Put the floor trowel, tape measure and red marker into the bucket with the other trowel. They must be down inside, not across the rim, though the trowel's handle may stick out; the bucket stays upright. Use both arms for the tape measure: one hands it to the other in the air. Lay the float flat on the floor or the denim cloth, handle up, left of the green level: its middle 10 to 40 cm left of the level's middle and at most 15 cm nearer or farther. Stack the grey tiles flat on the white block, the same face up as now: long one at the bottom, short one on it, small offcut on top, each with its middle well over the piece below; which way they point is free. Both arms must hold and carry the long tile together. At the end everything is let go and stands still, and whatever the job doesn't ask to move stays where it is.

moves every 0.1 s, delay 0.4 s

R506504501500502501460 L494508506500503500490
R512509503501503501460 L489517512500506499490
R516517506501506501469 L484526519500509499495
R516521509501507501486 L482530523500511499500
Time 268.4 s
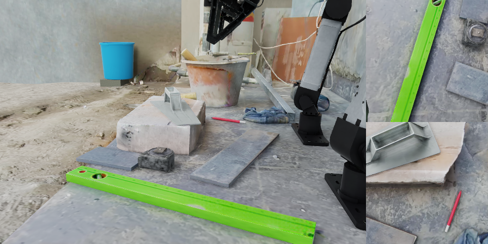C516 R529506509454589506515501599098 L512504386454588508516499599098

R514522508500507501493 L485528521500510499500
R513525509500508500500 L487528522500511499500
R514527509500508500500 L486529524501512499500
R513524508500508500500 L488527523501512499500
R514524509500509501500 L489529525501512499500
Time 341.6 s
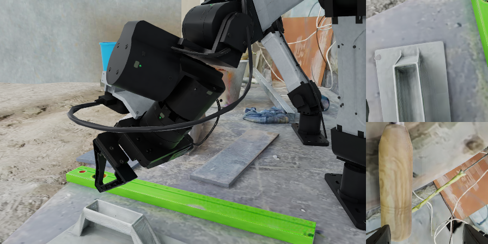C516 R553517600558552563462449577057 L479551360446577533557504582097

R491486462497495509500 L506495514491510501500
R491493463495495509500 L507495514491510501500
R493498459494494509500 L509496516491511500500
R491497451493493510500 L510496521491513500500
R493492460495494509500 L506496514491510501500
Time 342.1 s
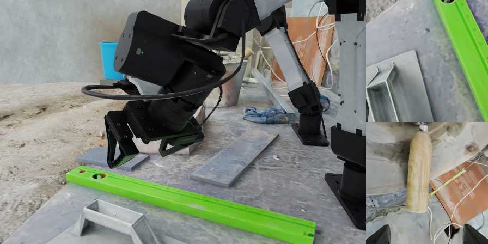C516 R547511586549559564459450576057 L483549369452579538572510569097

R494496461495495508500 L506496513491510501500
R495505459493494506500 L508496515491511500500
R492509452491493506500 L510496519491514500500
R494504462493495506500 L506495514492511501500
R496504462493495506500 L505493512491511502500
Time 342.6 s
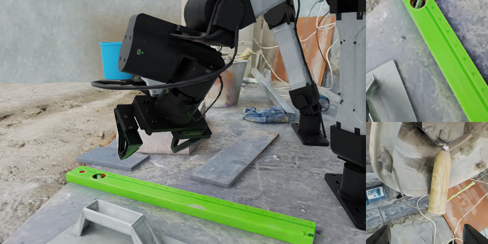C516 R544512572539567563456454577057 L486549376458581541581512558097

R498507459493495505500 L506493514491512502500
R496510452491493504500 L506492517491514502500
R497505462493495505500 L503491511492511503500
R499506463493495505500 L502490510491511504500
R501509459492495504500 L503490512491512504500
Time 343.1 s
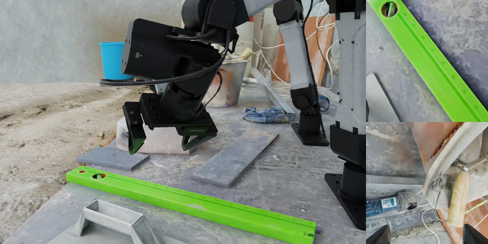C516 R542517559533574558450461578057 L490550383467583544589511545097

R500511452491493504500 L505489516491514503500
R500507463493496504500 L502489511492511504500
R503507463493496504500 L501489510492511504500
R504510460492495504500 L503489511492512504500
R504512453491494504500 L505489514492514504500
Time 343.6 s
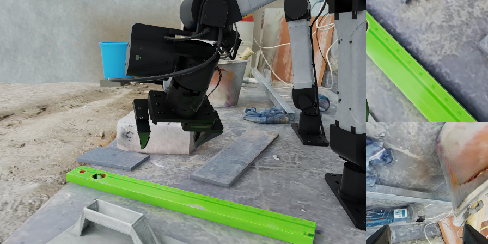C516 R540522544527581553443469576057 L495551390477585546595510530097

R503508463493496505500 L501489509492511505500
R504509464493496505500 L502489509492512505500
R505511461492495504500 L504489510492513504500
R506513455490494504500 L506490513492515504500
R504509465492496505500 L501489509493511506500
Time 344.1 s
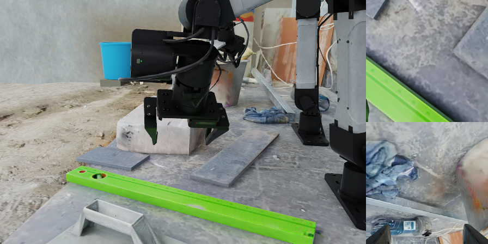C516 R541527530522585547436476573057 L500551396487587548599507515097

R506510464492496505500 L502489508493512506500
R508512461491495504500 L506489510493513505500
R510515454489493504500 L509490513493515504500
R507510465491496504500 L504490509494512505500
R509510464491496504500 L504491508494512505500
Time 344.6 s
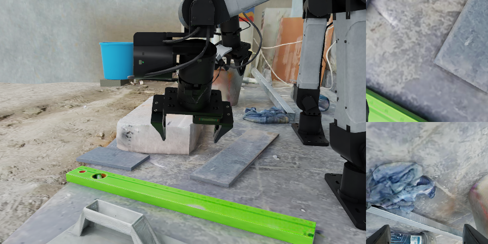C516 R542533517517590541430482570057 L504552401495588547600505500097

R510512461490494504500 L506491509494513505500
R513515455488492503500 L509490512494515505500
R511510465490495503500 L505490508494512506500
R512512466490496502500 L507494507494512505500
R513516464489495502500 L510497508494513504500
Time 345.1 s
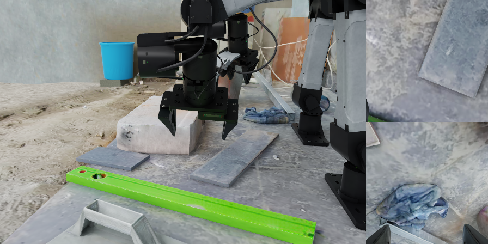C516 R545539504512593534424487564057 L509551407504589546599503485097

R516519458487493502500 L515501510494515502500
R514513467489495502500 L512501506495512502500
R514518472490496501500 L512510504495511501500
R512523476492497500500 L510517504495511501500
R514525477492496499500 L510521505494511500500
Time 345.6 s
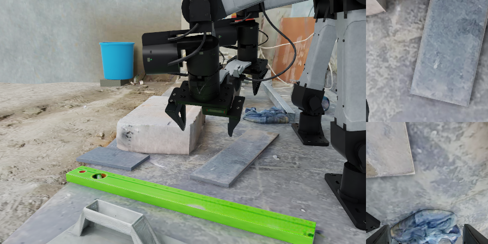C516 R549545491507597525417491556057 L514551412510589544595504470097

R513521479493497499500 L506519504494510501500
R510513484494498499500 L504516502495508500500
R508510488495500499500 L502517499495506500500
R507510491496500499500 L501518498495504500500
R508511493497500499500 L502517498495504500500
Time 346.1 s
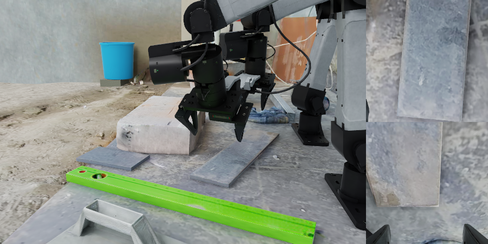C516 R552555482504599517413496549057 L520555415518589541591501458097

R507510493 L502515499495503500500
R506509494 L501514499495503500500
R506509494498500498500 L501514498495503500500
R507509494 L501514498495503500500
R507508494 L501513498495503500500
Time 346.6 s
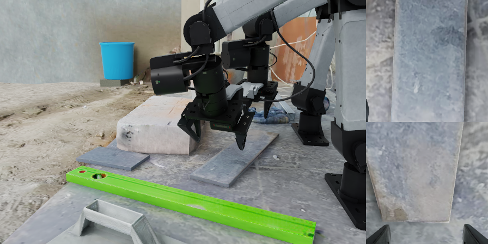C516 R554560480505599514412498548057 L521559416520589540589501454097

R506505494 L500510498495503500500
R505503494 L499508498495503500500
R504502494 L499507498495503501500
R505502494 L498507498495503501500
R505502495 L499506498495503501500
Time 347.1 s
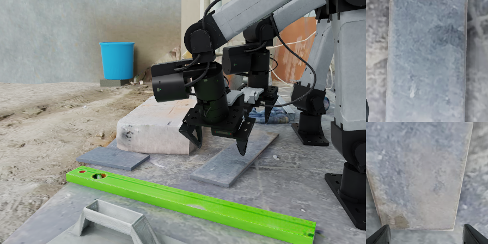C516 R554563479506599514412498548057 L522562416521589540589500454097

R505502495 L499506498495502501500
R504502494 L498506498495502501500
R504501494 L499506499495502501500
R504501495 L499506499495502501500
R504501495 L499506498495502501500
R505501495 L498505498495502501500
R504501495 L498505498495502501500
R504501495 L498505498495502501500
R504501495 L498505498495502501500
R505501495 L498505498495502501500
R504501495 L498504498496501501500
R504501495 L498503498497501501500
R504501496 L498501499
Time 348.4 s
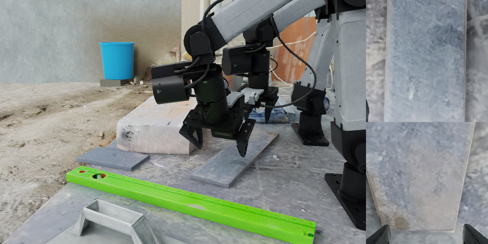C516 R554563479506599514412498548057 L522563416522589540588500453097

R504501496
R504501497
R503501497
R503501497
R503501496
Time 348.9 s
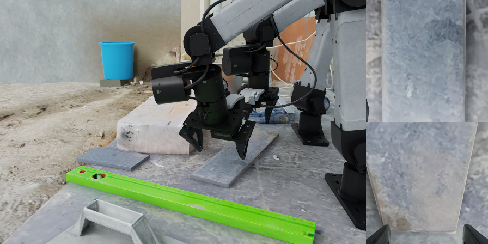C516 R555564479506599513412499548057 L522564415522591536587499451097

R503501497
R503501497
R505502497498501501540 L499501501500500502500
R507504497498501502540 L500503501501500503500
R509505498497501503518 L503505501501501504500
R508504497497501505500 L507506500501501503500
R508503497497502505500 L507502500501501504500
R506501497497501503500 L505498500501501503500
R503500497 L504495500
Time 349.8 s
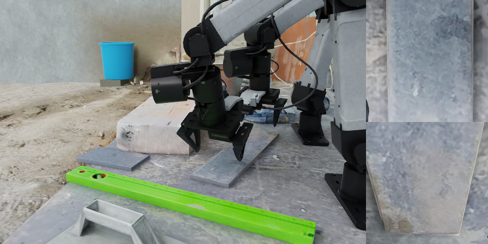C516 R556565479506599513413499548096 L521566416519591536587501451097

R502499497 L504495500
R502499497 L503495500
R502499497 L504495500
R502499497 L503495500
R502499497 L504495500
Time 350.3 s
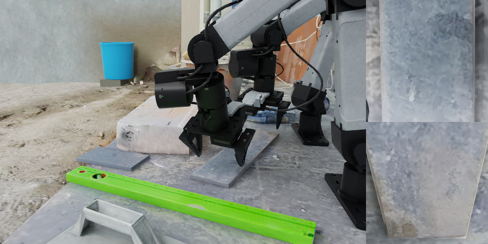C516 R558566479502599511413496549097 L522568416518592536587503450097

R502499497 L504495500
R502499498 L503495500
R501500498 L504495500
L503495500
L504495500
L504495500
L503495500
L504495500
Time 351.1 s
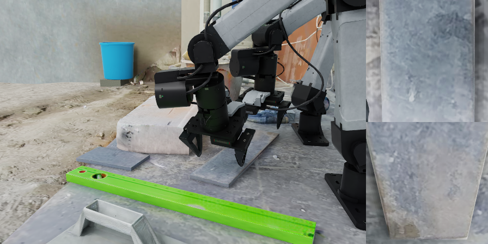C516 R558566479501600510413496549097 L522568416518592536587503450097

L504495500
L503495500
L503495500
L503495500
L503495499
L503495500
L503496500
L503498500
L503497500
L503497500
L503497500
R500506500 L503504500
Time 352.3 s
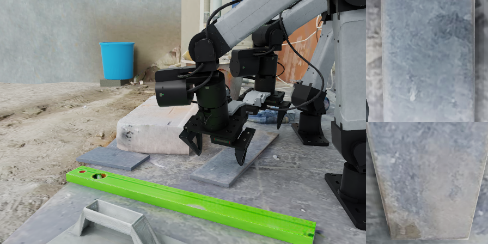C516 R558566478501600510413496550097 L522568416517592536587503450097

R500512500 L503510500
R502517501 L503515500
R503517501 L503516500
R503513501 L504513499
R502511501 L505514499
R501510501 L505515499
R502510501 L505516499
R502508501 L505513499
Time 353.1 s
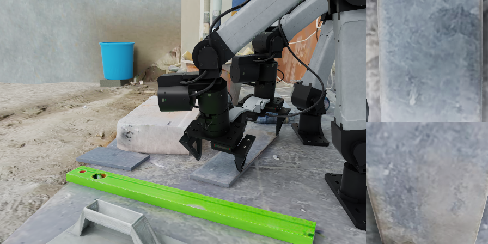C516 R558571478500600509413495549097 L521571416514592537587507450097

R500507500501500498500 L503511500500501496500
R499507500501500497500 L501510500499501496500
R499507500502500494500 L500510500499500494500
R498507500503500492500 L498508500499500493500
R498506499503500493500 L496506500499500494500
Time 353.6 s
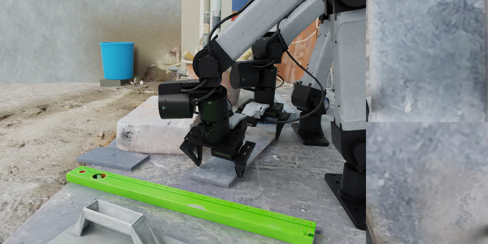C516 R558575478500600509413495549097 L522575416514592537587506450097

R501506500501500495500 L497506500499500496500
R503506500500500496500 L497505500
R504506500500500496500 L497505500
R504506500500500495500 L497505500
R504506500500500495500 L497505500
